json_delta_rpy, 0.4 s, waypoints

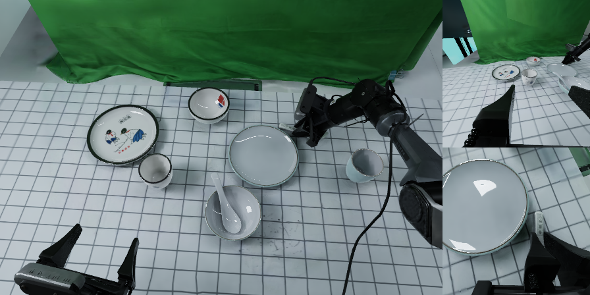R 531 -110 12, 15 48 -86, 96 -29 1, 16. L 176 273 158, 96 -13 -25, -14 -99 -5, 99. Camera 85 63 676, 49 4 -87, 8 -100 0

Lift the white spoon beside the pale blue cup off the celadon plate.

{"right": {"position": {"x": -2.4, "y": 0.4, "z": 27.8}, "rotation": {"roll": -0.5, "pitch": 0.5, "yaw": 0.0}, "grip": 0.00}, "left": {"position": {"x": 0.0, "y": 0.0, "z": 0.1}}}
